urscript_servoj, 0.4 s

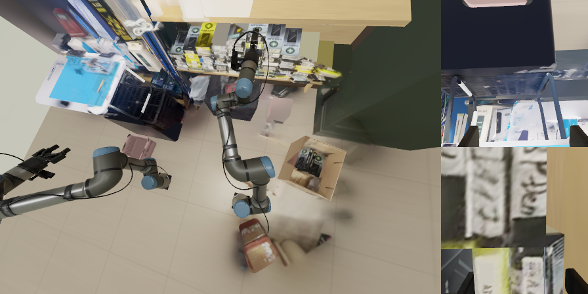R joints -68 -128 -43 -13 66 -89, 919 -262 661, 100 0 -3, 3 0 100, 84. L joints 31 -81 -68 -160 44 -40, 155 755 577, 83 1 -56, 1 100 3, 87. Camera 244 -306 1184, 17 17 -97, 23 -97 -13
servoj([-1.1814, -2.2295, -0.7435, -0.2206, 1.1576, -1.5549]) # right
rq_move(9) # right
servoj([0.5418, -1.4218, -1.1922, -2.7872, 0.7735, -0.6910]) # left
rq_move(2) # left

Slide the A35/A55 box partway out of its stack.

servoj([-1.1834, -2.2304, -0.7236, -0.2716, 1.1601, -1.5408]) # right
rq_move(11) # right
